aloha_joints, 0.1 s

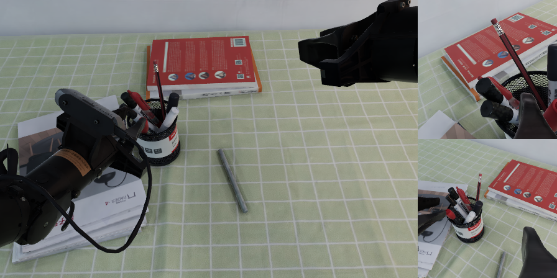R joints 27 69 -67 23 30 -22, 328 -72 328, 68 55 -48, 59 -80 -9, 25. L joints -14 87 -31 17 -35 3, 383 173 150, 88 -37 -28, -45 -86 -26, 27. Camera 21 32 558, 62 3 -78, 2 -100 -3
[-0.239, 1.513, -0.539, 0.291, -0.618, 0.047, 0.27, 0.477, 1.206, -1.177, 0.410, 0.522, -0.382, 0.25]

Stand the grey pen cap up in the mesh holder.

[-0.218, 1.407, -0.495, 0.352, -0.554, -0.019, 0.29, 0.477, 1.206, -1.177, 0.410, 0.522, -0.382, 0.26]
